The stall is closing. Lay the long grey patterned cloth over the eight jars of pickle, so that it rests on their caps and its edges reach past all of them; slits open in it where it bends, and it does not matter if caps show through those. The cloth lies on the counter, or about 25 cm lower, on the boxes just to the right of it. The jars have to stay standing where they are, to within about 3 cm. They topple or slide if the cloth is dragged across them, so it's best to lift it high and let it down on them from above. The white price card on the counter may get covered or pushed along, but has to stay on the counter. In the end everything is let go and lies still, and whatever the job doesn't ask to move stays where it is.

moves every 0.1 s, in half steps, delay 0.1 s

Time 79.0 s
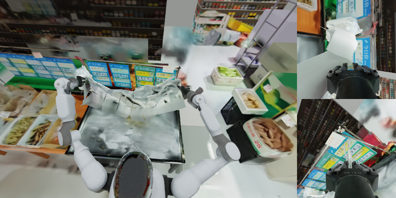C551 R573698452469538587559580486011e623693303 L359691463498557582506418557019e373702329

R498522515 L506524520499500503490
R500518519500496500490 L506528520
R497520518 L506528520498500504490
R502518511e493518511 L503520512
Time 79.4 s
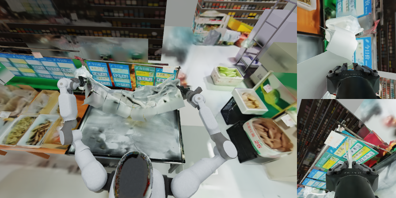C551 R572701455467538586559580487011e622696306 L359695467498557582507418557018e375702330

R498520504e495522508 L504522507
R496520500498496501490 L505524504499500503490
R496522500 L506528501498500504490
R498520501 L506522501
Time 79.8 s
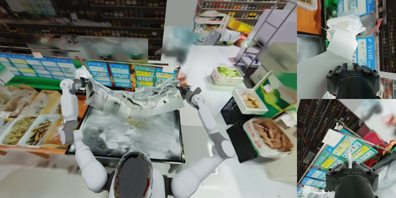C551 R571705457465538586559580488011e621699307 L360699468497559581508419559018e375704330

R496518500500498500490 L504520502499500503490
R496518500 L504520502
R497516499 L504514502499500503490
R497516499499498498490 L503512501
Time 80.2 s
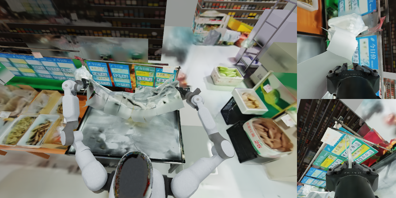C551 R571707457465538585559580489011e621700307 L361703468496559581509420559018e375706330

R496514498 L503512501
R496516498497496499490 L503514501499500503490
R496514498 L504512502
R500512500e498514501 L504510502
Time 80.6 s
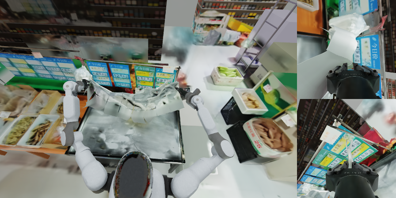C551 R570709457463539585559580489011e620701308 L361705468496559580510420560018e374707329

R497512499e498514501 L503512501
R496512498 L502512499499500503490
R496510498 L503510501
R496508498500498500490 L503510501
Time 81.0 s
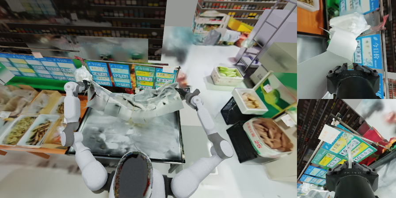C551 R570711457463539584559580489011e620702308 L361707468495560580511421560018e374708329

R496508498 L503512501
R496510498 L503512501499498503490
R499512498 L504512502
R499512498500498500490 L504512502
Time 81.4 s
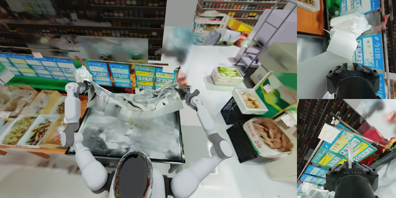C551 R570712457462539584559580490011e620703308 L362709468495560580511421560018e374709328

R498510497 L503510501
R501510497 L503504501
R499506498 L501502502
R499506498
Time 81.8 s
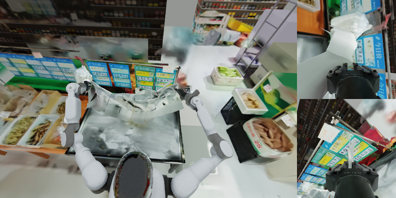C551 R570713457462538584559580490011e620703308 L362710468494560580511421560018e373709328

R499506498
R498506497
R499504498
hold
hold
